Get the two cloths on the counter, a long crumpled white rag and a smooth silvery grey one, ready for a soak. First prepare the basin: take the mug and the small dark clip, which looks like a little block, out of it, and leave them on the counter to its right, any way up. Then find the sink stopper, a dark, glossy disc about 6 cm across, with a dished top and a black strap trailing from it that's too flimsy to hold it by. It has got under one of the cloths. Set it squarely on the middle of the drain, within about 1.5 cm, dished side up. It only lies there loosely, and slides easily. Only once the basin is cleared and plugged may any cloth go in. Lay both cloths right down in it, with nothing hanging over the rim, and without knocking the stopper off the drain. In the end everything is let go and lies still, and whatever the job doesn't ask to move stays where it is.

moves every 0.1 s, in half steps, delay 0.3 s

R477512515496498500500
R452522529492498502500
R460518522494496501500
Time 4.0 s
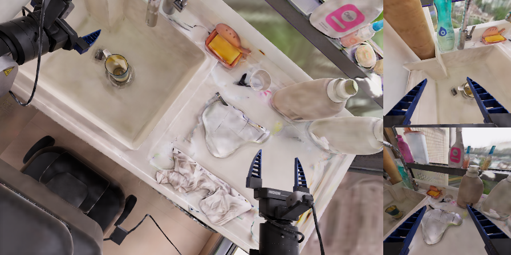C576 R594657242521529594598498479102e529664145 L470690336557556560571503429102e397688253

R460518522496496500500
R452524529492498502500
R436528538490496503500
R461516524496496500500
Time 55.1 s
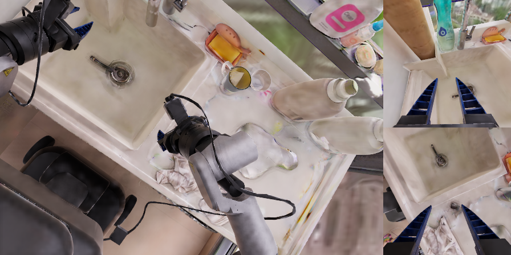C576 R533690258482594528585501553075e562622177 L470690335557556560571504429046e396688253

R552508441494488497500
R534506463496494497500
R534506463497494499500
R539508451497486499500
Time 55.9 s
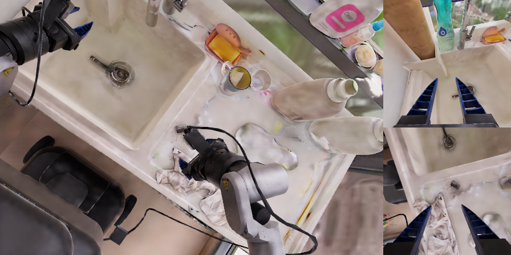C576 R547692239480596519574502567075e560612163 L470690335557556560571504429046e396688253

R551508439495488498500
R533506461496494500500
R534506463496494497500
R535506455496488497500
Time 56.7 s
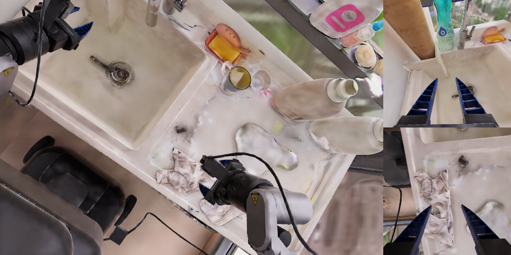C576 R560694223480597512563503578075e557607156 L470690335557556560571504429046e396688253

R516504480
R514504481497498499500
R512504484497498499500
R510502485
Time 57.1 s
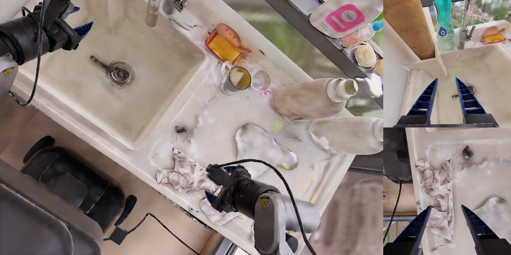C576 R564695219480597510560504580075e557606154 L470690335557556560571504429046e396688253

R512502484500498500500
R512504484500496500500
R511504487
R507502492
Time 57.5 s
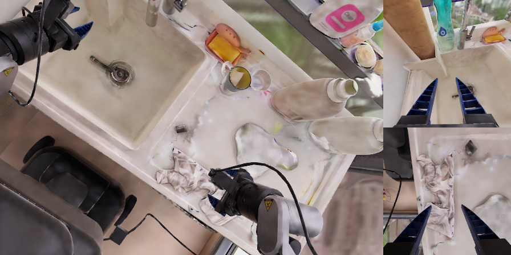C576 R566695216480598509558505581075e556605154 L470690335557556560571504429046e396688253

R504502495
R502502499
hold
hold
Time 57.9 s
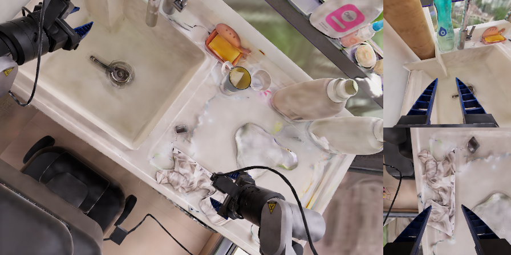C576 R567695214480598508557505582075e556605153 L470690335557556560571504429046e396688253

R499526503
R499552507
R495566507
R493568508
R493554504
R492542502
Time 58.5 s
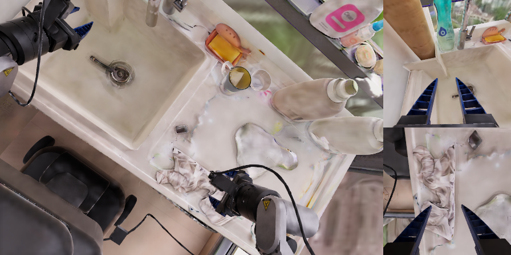C576 R568703215480598508557504582075e557609154 L470690335557556560571504429046e396688253

R497536502
R495536503
R497520502498500501460
R498508501498500501460
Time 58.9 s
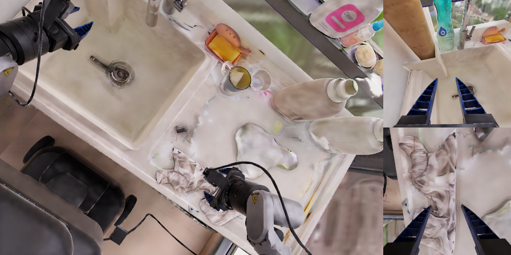C576 R567713216480598508557505582075e558614156 L470690335557556560571504429046e396688253

R500500500499500498460
R500500500500500500460
R500500500500500500460
R500500500500500500460
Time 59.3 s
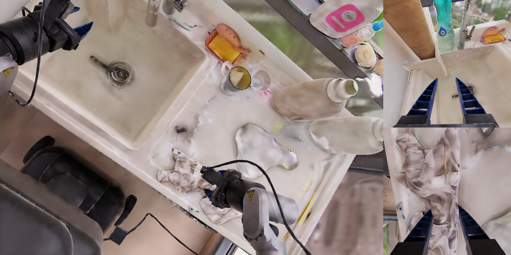C576 R566716216480598508558505581050e559617157 L470690335557556560571504429046e396688253

R501466502
R502434503
R508418509
R506424510
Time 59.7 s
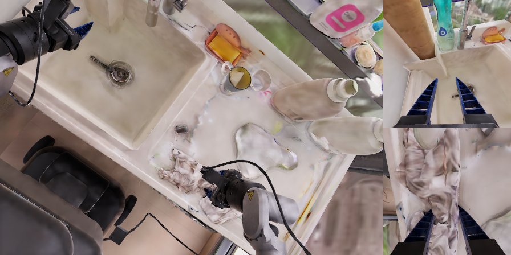C576 R566714216479598507558506581050e558615157 L470690335557556560571504429046e396688253

R504454507
R502482503
hold
hold
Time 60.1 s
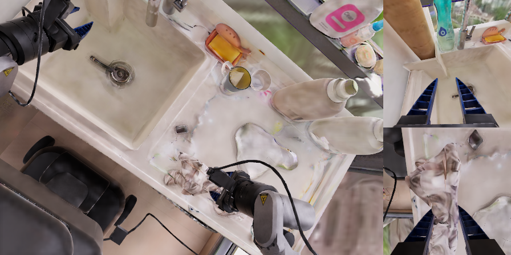C576 R567700217480598508558505581050e558610156 L470690335557556560571504429046e396688253

hold
hold
hold
hold
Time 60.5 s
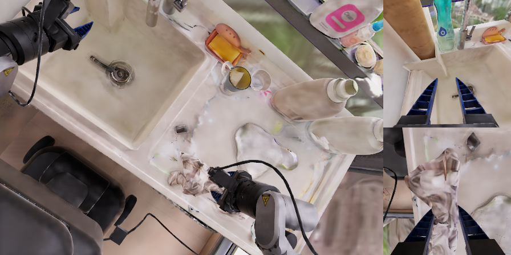C576 R567700217480598508558505582050e558609155 L470690335557556560571504429046e396688253

hold
hold
hold
hold
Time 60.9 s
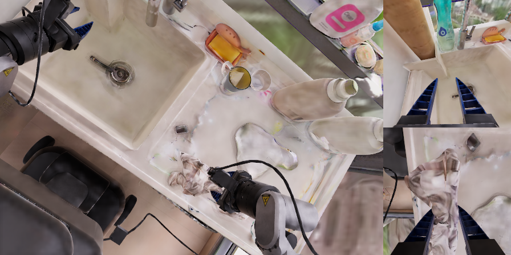C576 R567700217480598508558505582050e558608155 L470690335557556560571504429046e396688253

hold
R478488517503502501490
R456474532505502502490
R467478527
R469478526505500502490
R457474533506504503490
R446468544508502502490
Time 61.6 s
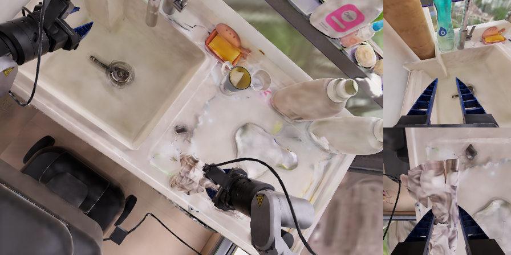C576 R561697221479597510558504581049e557607155 L470690335557556560571504429046e396688253

R467480527
R465484531505500502490
R453484540
R442478548506500503490
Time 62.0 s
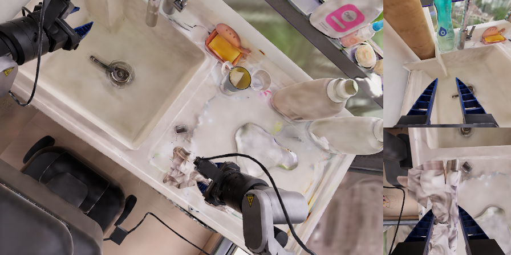C576 R553692227478596514560503580049e558607156 L470690335557556560571504429046e396688253

R464486529
R465490531
R452490541503500501490
R439486550506498503490
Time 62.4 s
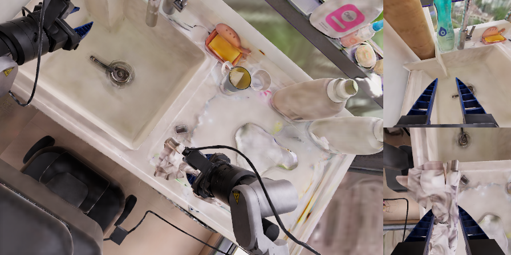C576 R544689234476596517562502579049e559609160 L470690335557556560571504429046e396688253

R462492530
R464496529
R453498540503500501490
R439496550e508512555
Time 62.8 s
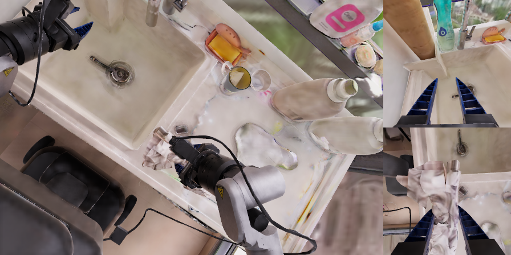C576 R535687241475595519562501579049e561612165 L470690335557556560571504429046e396688253

R462498530e504498537
R464498534
R453502542503500501490
R439502550
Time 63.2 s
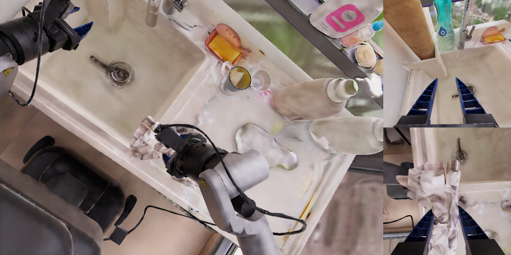C576 R526687248474595520562500579049e562615173 L470690335557556560571504429046e396688253

R462502530
R463502532501498502490
R456504541e494500554
R441504551502498503490e491498567
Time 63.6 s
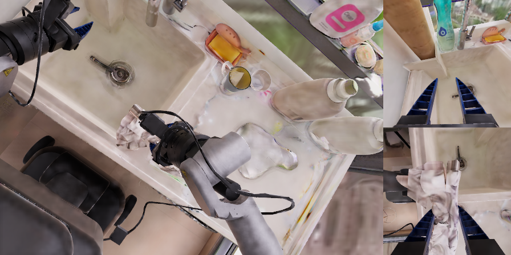C576 R517687256474594521562500578049e562618185 L470690335557556560571504429046e396688253

R466502533
R467508532
R458514544
R443514550502498503490
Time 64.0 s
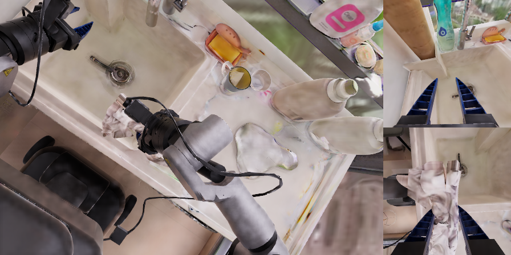C576 R509688263472594521561500579049e560619194 L470690335557556560571504429046e396688253

R466508530e487496539
R472518532e486496536
R469530543500502500490
R454536549
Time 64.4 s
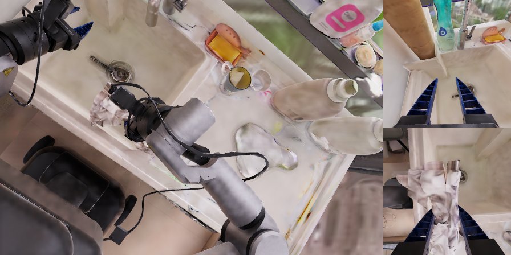C576 R500690270470593522561501579049e557622203 L470690335557556560571504429046e396688253

R471522530
R476530527500500504490
R477546536
R471560539497502504490
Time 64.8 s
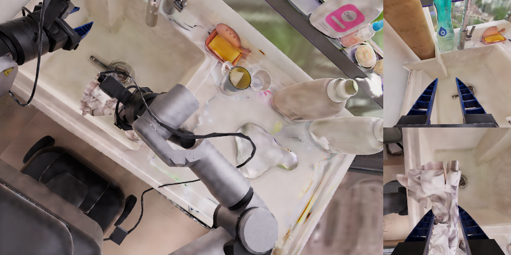C576 R494696278470593523562501579049e553625212 L470690335557556560571504429046e396688253

R480538522
R487540518
R489548525499500503490
R487552521
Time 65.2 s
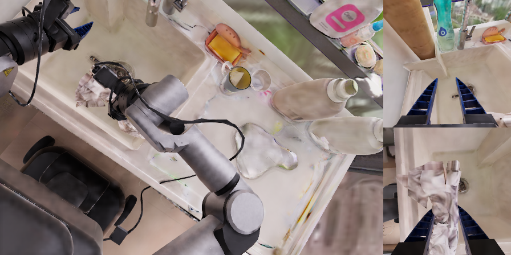C576 R490705284469592522563502578049e548630217 L470690335557556560571504429046e396688253

R490542519499502503490
R493528513
R496524509
R496522509
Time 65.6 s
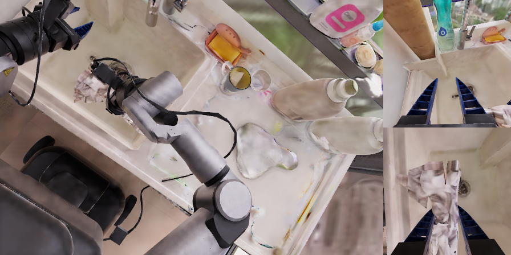C576 R488712288467592522563504578049e546634220 L470690335557556560571504429046e396688253

R496522509499500503490
R495518507
R497516506
R497514506
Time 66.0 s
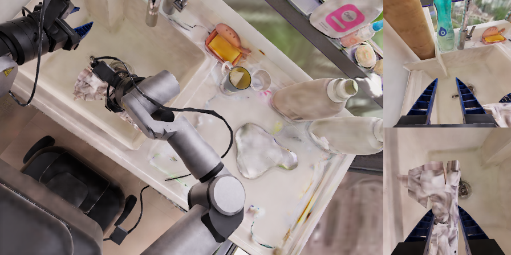C576 R487716290466592522562504578049e544637221 L470690335557556560571504429046e396688253

R497516506
R497514506
R497510504
R501504502
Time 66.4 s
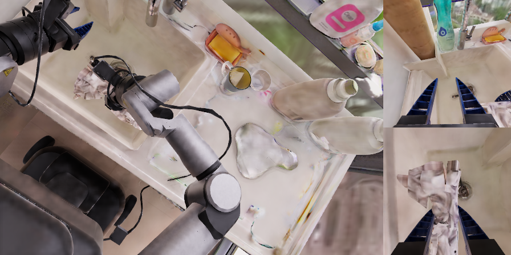C576 R487719291466591522563505578049e542638222 L470690335557556560571504429046e396688253

hold
hold
hold
hold
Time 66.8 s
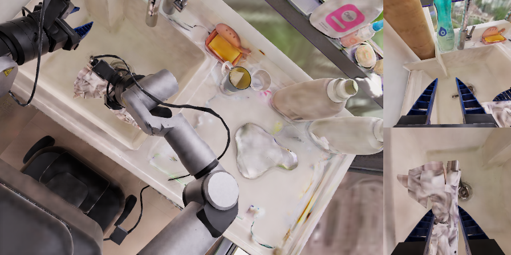C576 R486720292466591522563505578049e542639222 L470690335557556560571504429046e396688253

hold
R494530501
R487554501501498502490
R477570499500496504490
R473568506503496505490
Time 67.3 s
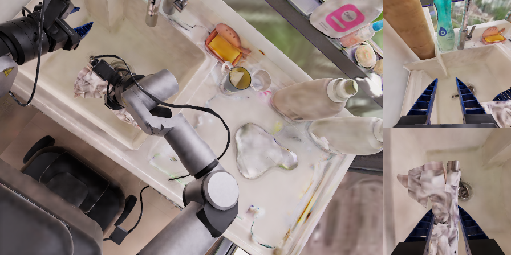C576 R486723292466591522562504578049e540642222 L470690335557556560571504429046e396688253

R474562507
R467558511503498505490
R460556518505498509490
R465548515502500508490
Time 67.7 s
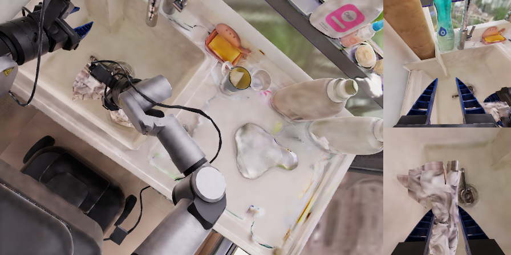C576 R482735293463590523560505580049e535648223 L470690335557556560571504429046e396688253

R468546516501502506490
R465546520504500507490
R465542515
R470536512
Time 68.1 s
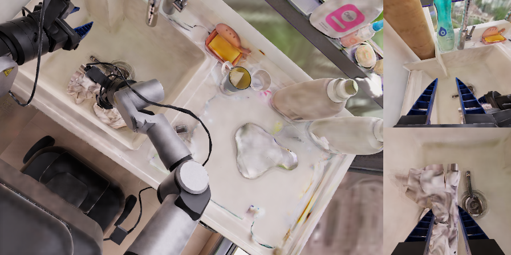C576 R475746298459587526559504581049e526655225 L470690335557556560571504429046e396688253

R482520508499502503518
R490506503499502503518
R497500499500500500515
hold
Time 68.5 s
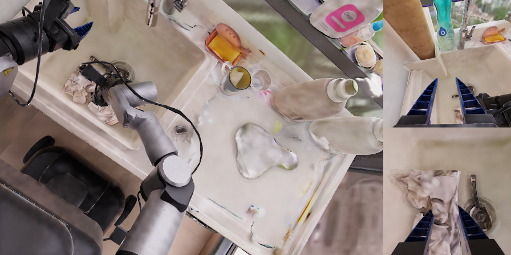C576 R470752300457586526559505581057e520658227 L470690335557556560571504429046e396688253

hold
hold
hold
R510474494
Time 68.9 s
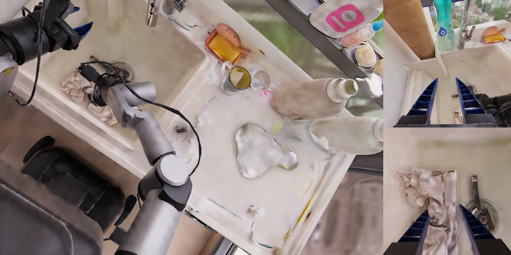C576 R470752300457587526559505581065e519658227 L470690335557556560571504429046e396688253

R523450487
R542428481
R548418475
R547430478
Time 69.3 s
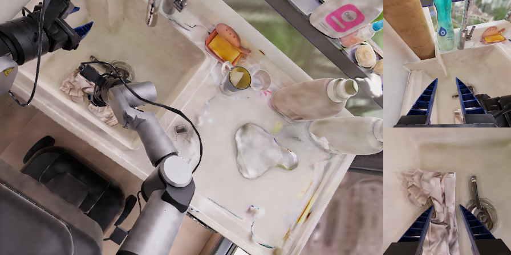C576 R473746298457586526559506580065e526655225 L470690335557556560571504429046e396688253

R539448483
R521474488e522496481
R508490498e504504491
hold
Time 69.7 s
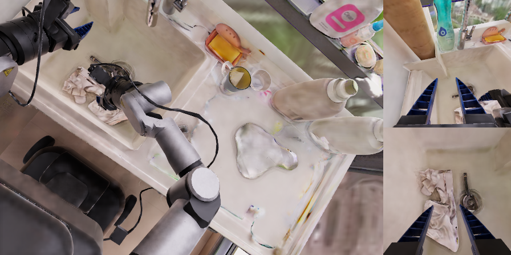C576 R481734294457586526559505581065e536650221 L470690335557556560571504429046e396688253

hold
hold
hold
R521480493499512498500
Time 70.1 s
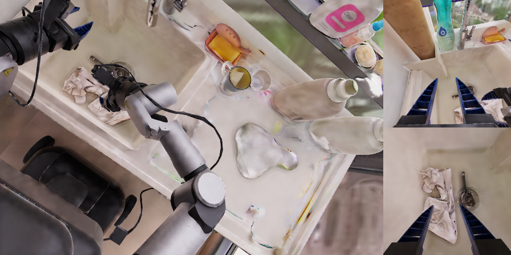C576 R482733294457586526559505581065e540649218 L470690335557556560571504429046e396688253

R548458487499522494500
R575442479500530491500
R583432476500534491500
R590434468500536491500
R591436465501538493500
R580450467500532496500e537476438
